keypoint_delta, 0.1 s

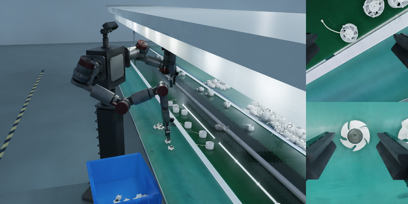R 97 827 1602, 11 99 1, 13 -1 -99, 50. L 172 689 2288, 1 100 -1, -34 0 -94, 83. Camera 871, 0 34 94, 100 0 0

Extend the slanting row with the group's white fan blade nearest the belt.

R499501513502501504502500495 L500500500
